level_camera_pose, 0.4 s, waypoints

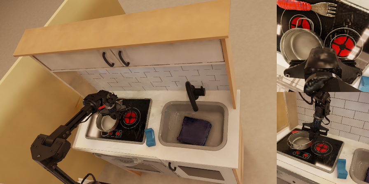R -423 796 405, -20 98 -3, 97 20 15, 5. Camera 914, -33 80 50, 92 38 0
R394699351480598497597520515005

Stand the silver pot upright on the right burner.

R406699353480598496597521515000
